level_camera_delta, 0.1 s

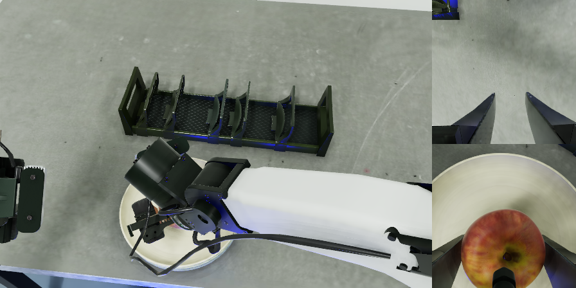R -57 560 281, -20 87 44, 90 0 43, 71. L -271 481 259, 5 84 54, -6 54 -84, 28. Camera 623, 0 81 58, 100 0 0

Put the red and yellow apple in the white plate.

R502501500500500499517 L500500500500500500501
